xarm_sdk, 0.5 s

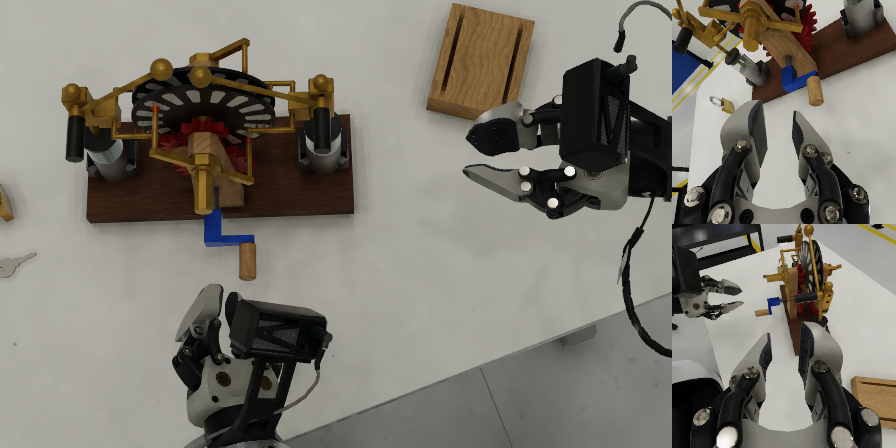R 443 -139 239, 40 89 -24, 91 -41 -1, 25. L 421 91 113, 96 -7 -28, -22 -79 -57, 25. Camera 204 50 925, 30 -9 -95, -29 -96 0
right.set_servo_cartesian([442.7, -138.6, 239.0, -178.3, -76.0, 64.2])
right.set_gripper_position(167)
left.set_servo_cartesian([421.1, 91.3, 113.1, -116.1, -50.3, -73.4])
left.set_gripper_position(166)

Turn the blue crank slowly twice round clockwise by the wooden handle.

right.set_servo_cartesian([442.7, -138.6, 239.0, -178.3, -76.1, 64.1])
left.set_servo_cartesian([400.2, 64.6, 97.1, -123.8, -51.6, -64.6])
left.set_gripper_position(164)
